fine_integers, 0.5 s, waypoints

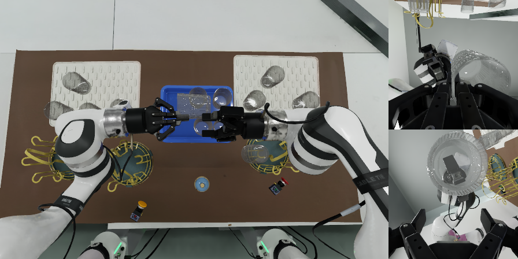R 518 -31 341, 1 100 -5, -40 -4 -92, 87. L 547 17 314, 7 -100 -4, 100 7 -4, 7. Camera 449 -1 856, 12 -2 -99, -1 -100 2
51783,-3098,34142,-15965,3380,3064,8735,54654,1703,31362,11686,12999,-11707,707

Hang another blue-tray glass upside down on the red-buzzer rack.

56809,-2710,32500,-15474,2976,3174,8760,54341,2096,31824,11286,12823,-11767,18
